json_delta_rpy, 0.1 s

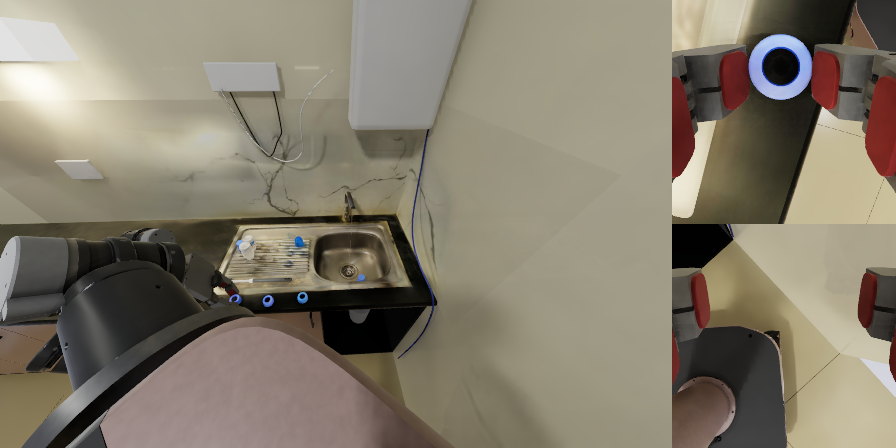R 225 -260 -108, 41 -3 -91, -9 -100 0, 106. L 119 609 32, 22 -16 -96, -60 -80 0, 40. Base. Head 35 42. Camera 63 43 802, 61 43 -67, 58 -81 0

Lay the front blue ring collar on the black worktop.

{"left": {"position": {"x": -1.2, "y": -0.4, "z": -2.1}, "grip": 0.74}}
